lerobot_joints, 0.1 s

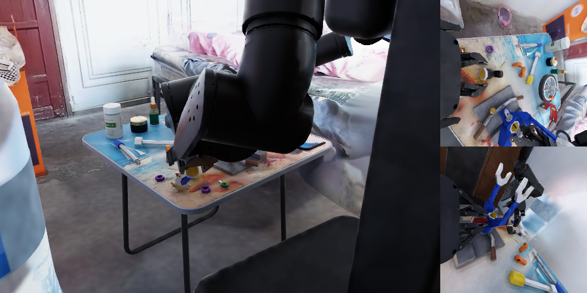R joints -31 -20 54 -53 -28 26 79, 351 -27 80, -40 84 -36, 70 3 -72, 16. L joints 23 28 -20 -119 25 48 11, 327 147 34, 58 -24 -78, -37 -93 1, 46. Camera -349 657 461, 69 -61 -40, -66 -75 0
{"right_j1.pos": -30.7, "right_j2.pos": -19.5, "right_j3.pos": 54.2, "right_j4.pos": -53.1, "right_j5.pos": -28.4, "right_j6.pos": 26.2, "right_j7.pos": 78.8, "right_grip.pos": 15, "left_j1.pos": 23.2, "left_j2.pos": 27.9, "left_j3.pos": -19.5, "left_j4.pos": -118.7, "left_j5.pos": 25.2, "left_j6.pos": 48.2, "left_j7.pos": 10.8, "left_grip.pos": 44}

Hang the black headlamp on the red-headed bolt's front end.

{"right_j1.pos": -30.7, "right_j2.pos": -19.5, "right_j3.pos": 54.2, "right_j4.pos": -53.1, "right_j5.pos": -28.4, "right_j6.pos": 26.2, "right_j7.pos": 78.8, "right_grip.pos": 0, "left_j1.pos": 22.4, "left_j2.pos": 27.6, "left_j3.pos": -20.1, "left_j4.pos": -117.5, "left_j5.pos": 24.9, "left_j6.pos": 47.8, "left_j7.pos": 10.6, "left_grip.pos": 45}
